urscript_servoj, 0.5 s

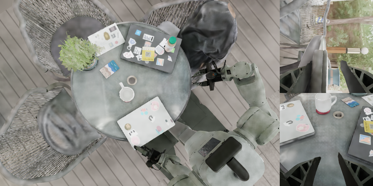R joints -123 -66 128 -132 -6 30 85, 273 -226 188, 42 61 -67, 82 -57 0, 35. L joints 141 -100 -99 -88 -97 -4 -51, 194 292 24, 93 37 -6, 5 2 100, 46. Camera 378 86 1230, 4 -4 -100, -68 -74 0
servoj([-2.1543, -1.1525, 2.2253, -2.2972, -0.1028, 0.5242, 1.4761]) # right
rq_move(147) # right
servoj([2.4579, -1.7516, -1.7331, -1.5295, -1.6946, -0.0636, -0.8817]) # left
rq_move(112) # left

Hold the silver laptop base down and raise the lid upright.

servoj([-2.2201, -1.1664, 2.1689, -2.2937, -0.0626, 0.4363, 1.4058]) # right
rq_move(167) # right
servoj([2.5028, -1.7660, -1.7262, -1.4993, -1.6906, -0.0636, -0.9537]) # left
